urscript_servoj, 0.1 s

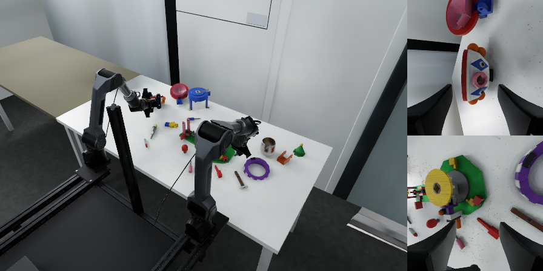R joints 0 97 -61 34 51 -8, 350 -208 135, 22 40 -89, -17 -88 -44, 59. L joints 6 114 -47 -29 -41 95, 464 414 87, 79 42 -44, -32 -32 -89, 64. Camera -458 -636 948, 63 45 -63, 59 -81 1
servoj([0.0024, 1.6880, -1.0640, 0.5850, 0.8896, -0.1355]) # right
rq_move(104) # right
servoj([0.0985, 1.9974, -0.8183, -0.5019, -0.7163, 1.6593]) # left
rq_move(91) # left

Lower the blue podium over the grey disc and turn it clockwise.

servoj([0.0907, 1.9619, -0.8033, -0.5143, -0.6954, 1.6604]) # left
